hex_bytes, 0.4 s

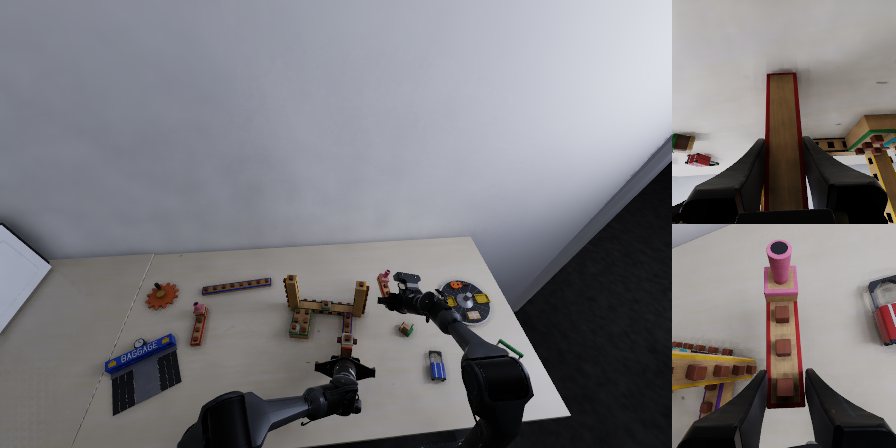R 207 866 474, -31 81 50, 95 32 8, 31. L 49 888 290, 7 80 59, -99 1 10, 31. Camera 971, 2 72 69, 100 -2 0

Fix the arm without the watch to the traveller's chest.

67C7556EB893705B4AD178008008008008017EDD16
